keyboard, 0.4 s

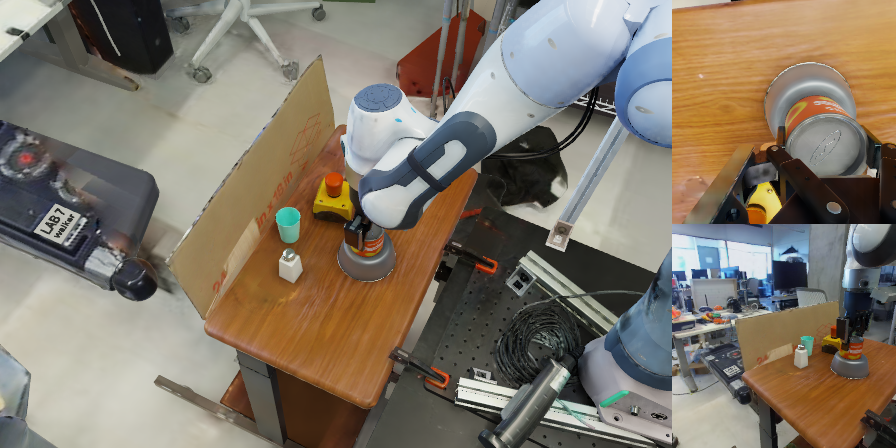R 61 930 650, 0 100 0, -50 0 -87, 66. Camera 1013, 0 81 59, 100 0 0

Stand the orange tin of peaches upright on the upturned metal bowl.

> f1 z23
